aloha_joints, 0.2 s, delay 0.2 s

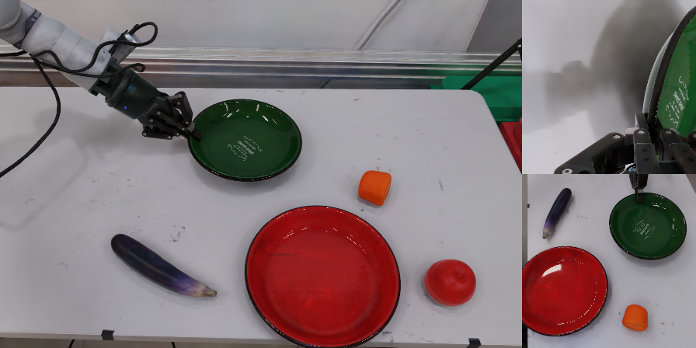R joints -150 -23 -11 -84 -55 -72 41, 566 202 63, 31 -63 -72, 34 -63 70, 8. Camera 141 -191 627, 55 31 -77, 48 -88 -1
[-2.616, -0.401, -0.186, -1.472, -0.958, -1.257, 0.717, 0.09]

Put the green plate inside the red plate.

[-2.565, -0.475, -0.149, -1.544, -0.893, -1.316, 0.735, 0.00]
